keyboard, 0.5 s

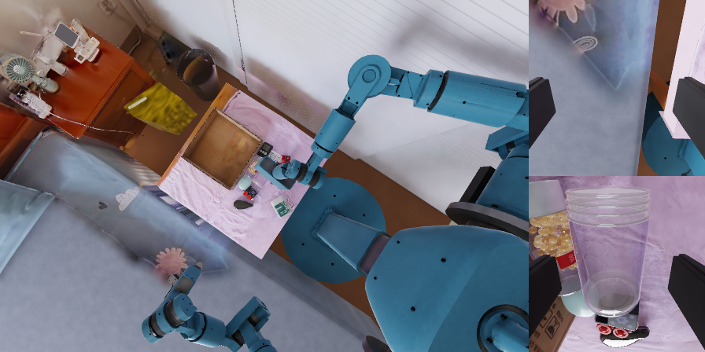R 8 986 49, -26 97 -2, 76 19 -62, 65. L -258 863 -316, -2 100 1, 53 0 85, 72. Camera 1052, 0 100 5, 100 0 0

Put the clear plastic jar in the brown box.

R> a3 f20 s3 x1
